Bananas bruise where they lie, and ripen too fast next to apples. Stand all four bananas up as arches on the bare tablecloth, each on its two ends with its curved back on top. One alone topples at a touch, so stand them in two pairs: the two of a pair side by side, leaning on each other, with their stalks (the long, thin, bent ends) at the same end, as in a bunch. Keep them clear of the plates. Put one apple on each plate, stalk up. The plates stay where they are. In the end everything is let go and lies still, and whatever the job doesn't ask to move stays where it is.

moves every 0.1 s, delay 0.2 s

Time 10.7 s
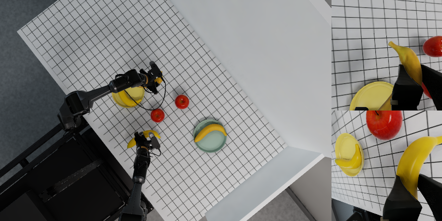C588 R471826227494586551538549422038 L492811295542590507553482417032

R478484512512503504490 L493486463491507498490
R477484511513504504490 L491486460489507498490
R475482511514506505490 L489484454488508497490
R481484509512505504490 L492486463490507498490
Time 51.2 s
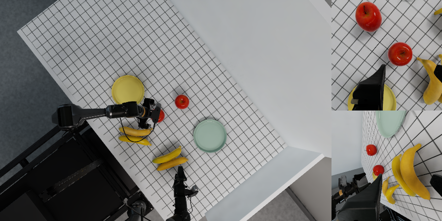C588 R521816183501553585491584447098 L486812254534594492479499402099

L500507502
L500507502
L500507502
L500505502
L500503501
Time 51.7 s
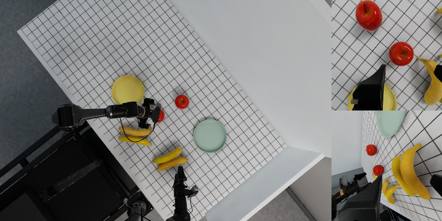C588 R521816183501553585491584447098 L486813254534594493479500402099

hold
hold
hold
L505512499
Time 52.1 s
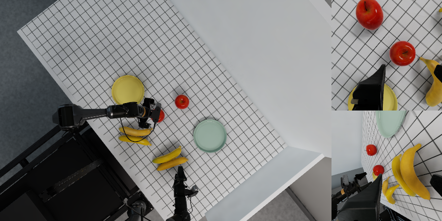C588 R521816183501553585491584447098 L486814255533594494480501402099

L510523497
L513534497
L515538496
L514535497
L514531497
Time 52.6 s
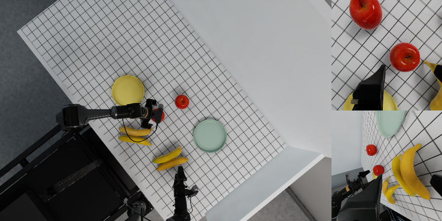C588 R521816183501553585491584447098 L489822254533594494480501402099

L511523498500500499488
L509517499500500499488
L505509499499500499489
L503503500499500499495
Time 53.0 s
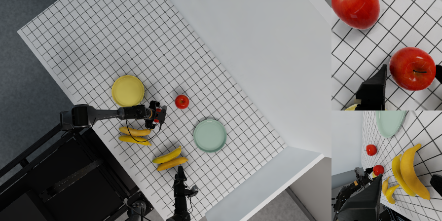C588 R521816183501553585491584447098 L492833253532594494480501402091

hold
hold
hold
hold
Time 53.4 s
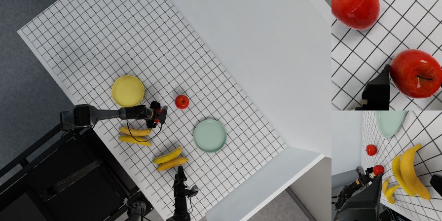C588 R521816183501553585491584447098 L493835253533594494480501402083

L500499500500500499478
L500499501500500499478
L500499501500500500483
L500499500500500500485
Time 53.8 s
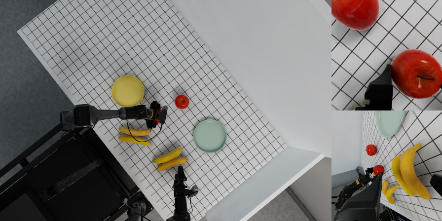C588 R521816183501553585491584447098 L493835253533594494480501402078

L499499500500500500485
L500499500500500500485
L498488503
L496476505
L488474515
L483474526500500500490
L481479531
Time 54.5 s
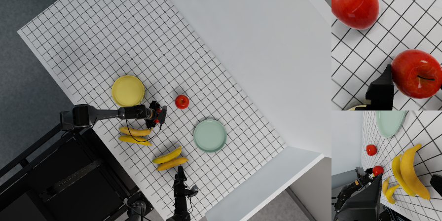C588 R521816183501553585491584447098 L492832253532594493479500402077

L475487532501500502490
L471492531
L469493531
L468493529
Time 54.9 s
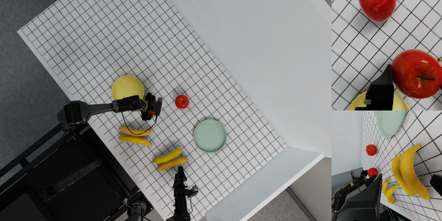C588 R521816183501553585491584447098 L486826264533594494480501402077

L467493528
L466493526
L465494524
L464494523
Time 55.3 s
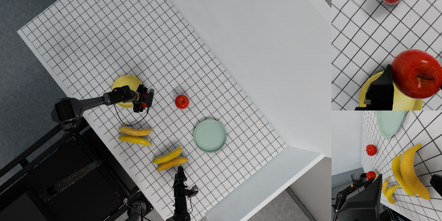C588 R521816183501553585491584447098 L475825274532595494480501402077

L464495522
L463497519
L463499516
L467500513
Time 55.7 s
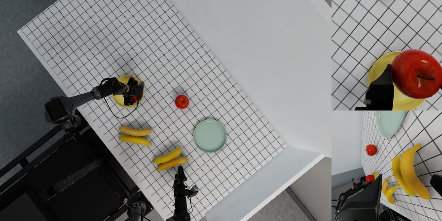C588 R521816183501553585491584447098 L463824283532594494480500402077

L478507508
L489513503
L495515502
L498513501
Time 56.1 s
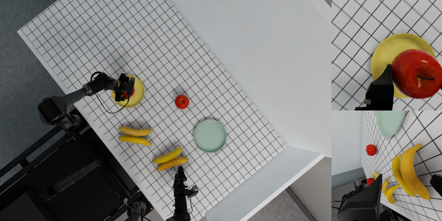C588 R521816183501553585491584447098 L453825287532595493480500402077

L499512501
L499511501
L500511501
L500511500
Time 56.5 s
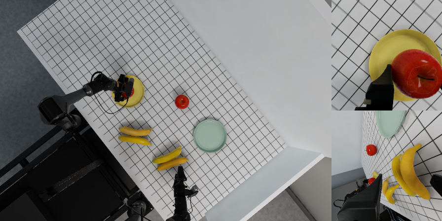C588 R521816183501553585491584447098 L452829287533594494479501402077

L500511500
L500510500
L500507500
L500504500
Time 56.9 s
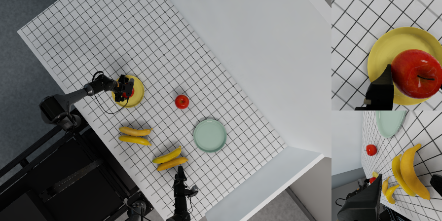C588 R521816183501553585491584447098 L451832287533594494479501402077

L500503500
L500502500
L500502500
hold
hold
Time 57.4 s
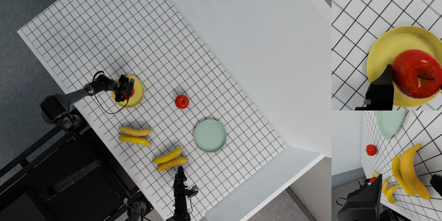C588 R521816183501553585491584447098 L451833287533594493479500402077

hold
hold
hold
R499488503498498497500 L500500500500500500523
R499477507496496494500 L501500500500500500523
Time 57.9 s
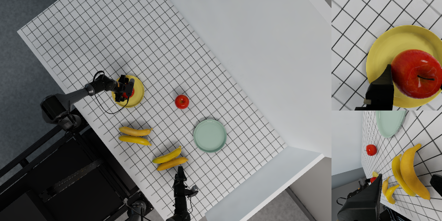C588 R521816183501553585491584447098 L451834287533594493479500402077

R498469519493493489500 L497488501500500499516
R497468528491491486500 L494475502
R498476532491492486500 L490463502
R500484531491494488500 L488455502
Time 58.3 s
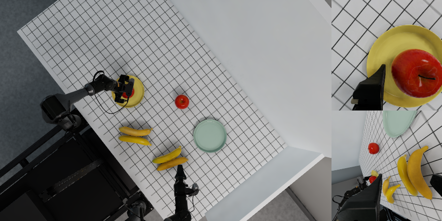C588 R521808187500557582502582443098 L451833287533594493480500402099

R501490529492495489500 L487455502
R502493533492495487500 L489459501
R502494537492494486500 L492463500
R503496531493496488500 L494472500
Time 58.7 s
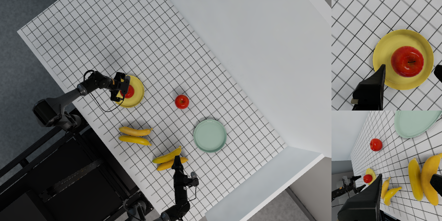C588 R520802198500564577521575437098 L448820288534594493479500402099

R504500532493496488500 L496483500
R504504535492495488500 L497491501
R505504532493496489500 L497494501
R505505534493496488500 L498494502
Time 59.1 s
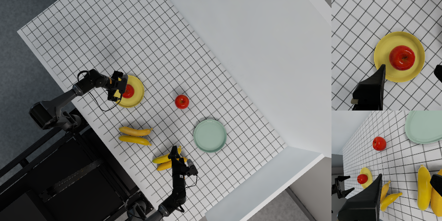C588 R519800209503569572537566435098 L447813288534594492479499402099

R505505537492495487500 L499494502
R506505533493496488500 L499494502
R505506534493495488500 L499495502
R505508537493495487500 L499497500
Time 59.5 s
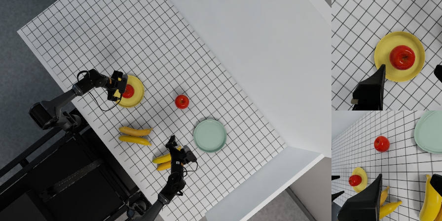C588 R519801220506574567550556434098 L447813288534594492479499402099

R505507533494496488500
R505509535494495487500
R504510538494494486500
R505509534495495487500
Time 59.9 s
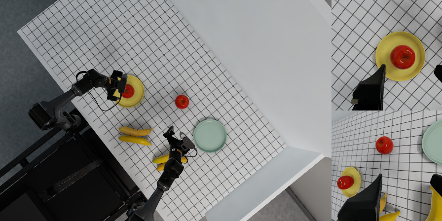C588 R519804232511579560563541434098 L447811288534594494479501402099

R504511535495495487500
R504512537494494486500
R504511533495495488500
R502513529495495489500
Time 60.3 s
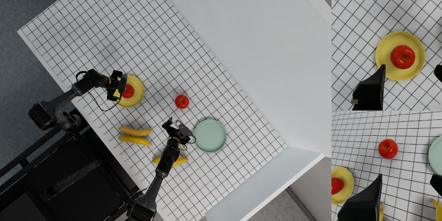C588 R519808244518581556574526438098 L447811288534594494479501402099

R502513526495496491500
R502512523495496491500
R501510520496497493500
R501508515497498494500
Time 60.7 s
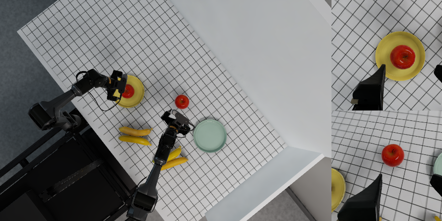C588 R520812254524582552581513443098 L447811288534594494479501402099

R502507512498498495500
R502506510499499496500
R501505510499499497500
R501505509499499497500
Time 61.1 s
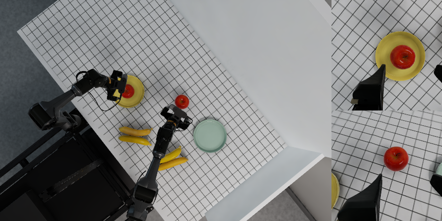C588 R520815259527582550584505446098 L447811288534594494479501402099

R501505509499499497500
R501506509498499497500
R500504507
R500503504
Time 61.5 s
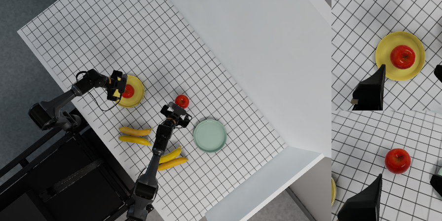C588 R520816261529582549585502448098 L447811288534594494479501402099

R500501502
R501501502
R501501502
R501501502
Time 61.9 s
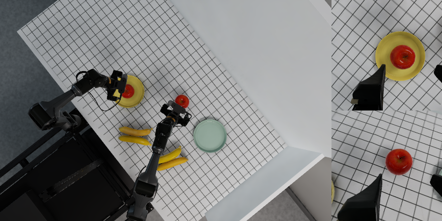C588 R520817262529583548586500448098 L447811288534594494479501402099

hold
hold
hold
hold
hold
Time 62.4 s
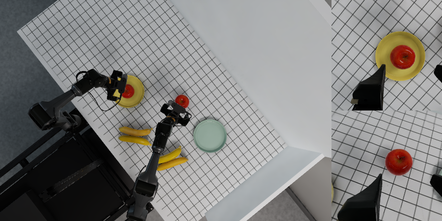C588 R520817262530582548585500448098 L447811288534594494479501402099

R504508508501500499500
R509518515
R512527520502500499500
R514531522
R513529521
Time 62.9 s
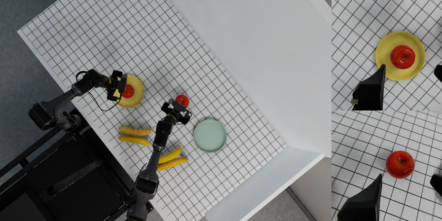C588 R521821265530582548585499448098 L447811288534594494479501402099

R515526519
R513519514501500500489
R511513510501500500489
R508506505501500500489
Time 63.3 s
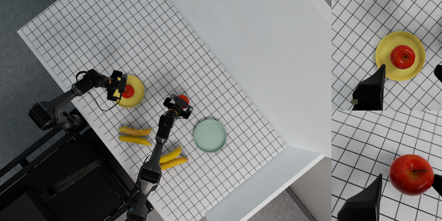C588 R524832272530582549585499448096 L447811288534594494479501402099

R504502502501500500494
R503500500
R503499500
R503499499
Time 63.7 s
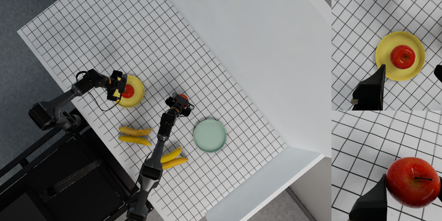C588 R526834274531581549585499448084 L447811288534594494479501402099

R503499499
R502499499501500501479
R501500499500500501479
R500500499500500500481
R500500499499500500482
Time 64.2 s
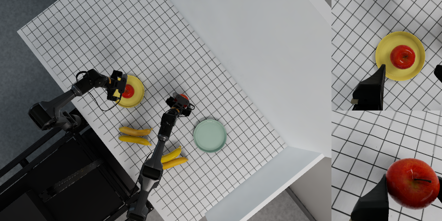C588 R526834274531581550585500448081 L447811288534594494479501402099

R500500499499500500482
R502487496
R504475493
R513475482
R522475474
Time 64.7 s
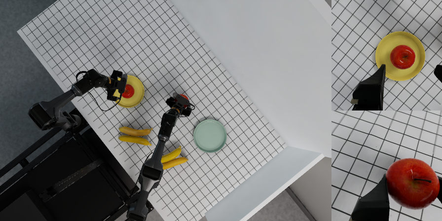C588 R526834274530582549585500448080 L447811288534594494479501402099

R528481469
R521489478
R520492479
R520492477
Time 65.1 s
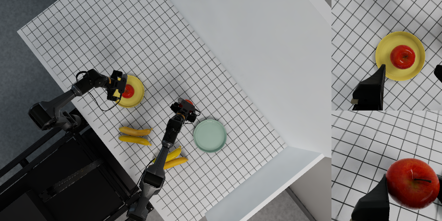C588 R533828265530582548585500447080 L447811288534594494479501402099

R523491473
R520491479
R522491478
R522491476
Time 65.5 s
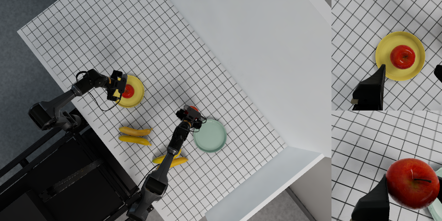C588 R540827256530583548585500447080 L447811288534594494479501402099

R526491472
R520491479
R520491478
R522492476501499498490
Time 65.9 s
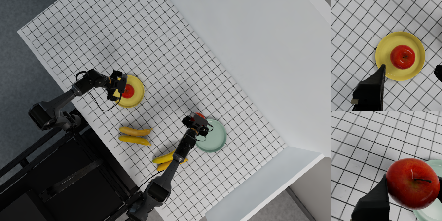C588 R548826247529582548585500448080 L447811288534594494479501402099

R525492472
R521492478
R521493478
R522493476
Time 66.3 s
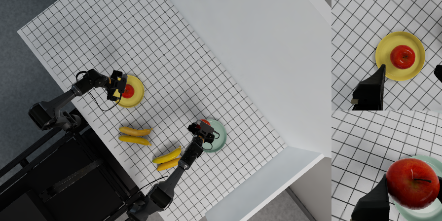C588 R556825238530582548585500448080 L447811288534594494479501402099

R523494474
R517494482
R510503490
R505510495
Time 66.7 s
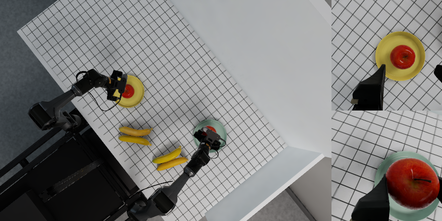C588 R563824230530582549585500448080 L447811288534594494479501402099

R504513497
R505514497
R504513498
R503513499
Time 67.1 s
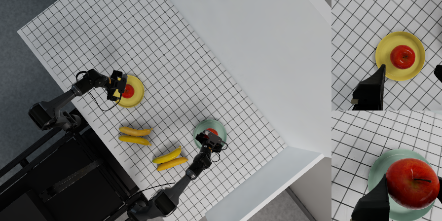C588 R565826227530581550586500449080 L447811288534594494479501402099

R501512500
R501512501
R501513501
R501513501
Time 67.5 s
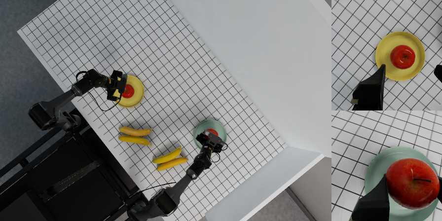C588 R566829227530581550586500449080 L447811288534594494479501402099

R500511501
R500507500
R500505500
R500504501
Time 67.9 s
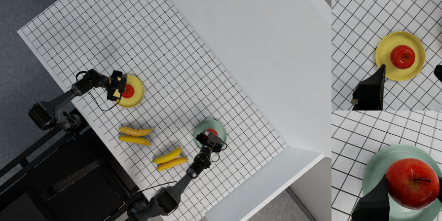C588 R566832227530581550586500449080 L447811288534594494479501402099

R501503501
R500503500
R500502501
hold
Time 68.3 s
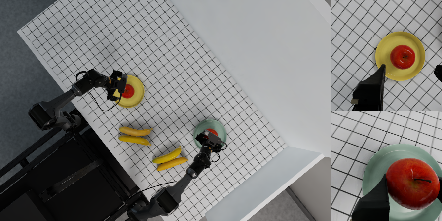C588 R566833227530581550586500449080 L447811288534594494479501402099

hold
hold
hold
hold
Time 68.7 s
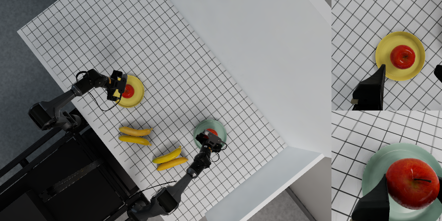C588 R566833227530581550586500449080 L447811288534594494479501402099

R500500500500501500520
R500500500500501500520
R497492496500500500514
R494485492
R489472484
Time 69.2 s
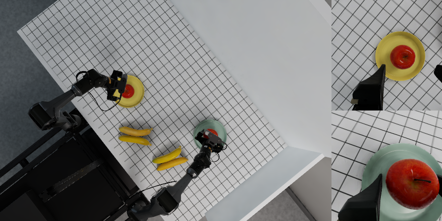C588 R566833227530581550585500448098 L447811288534594494479501402099

R486460477
R485454475
R486452477
R489461482
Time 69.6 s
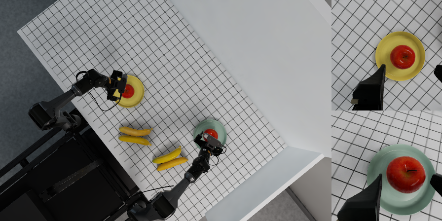C588 R563825223531580551585501448098 L447811288534594494479501402099

R491469485
R494482489
R497489493
R499493496
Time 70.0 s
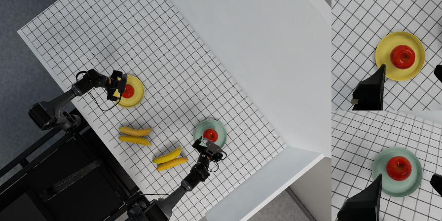C588 R560813219530581551586501448098 L447811288534594494479501402099

R500494497
R500494497
R500493497
R500494498
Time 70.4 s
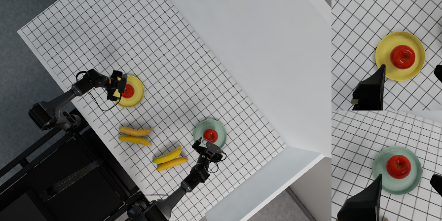C588 R560812218529581551586501448098 L447811288534594494479501402099

R500496499
R501498499
R501499500
hold
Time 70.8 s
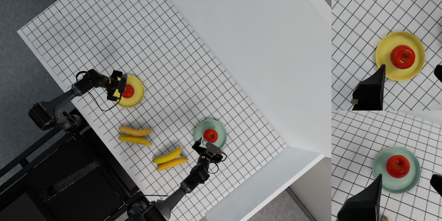C588 R559811217530581550586501448098 L446811288534594494479501402099

hold
hold
hold
hold
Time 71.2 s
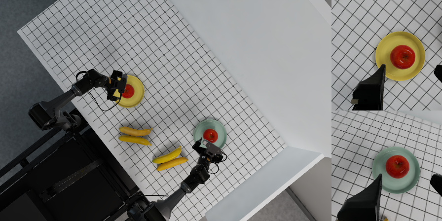C588 R560810217530581550586500448098 L446811288534594494479501402099

hold
hold
hold
hold
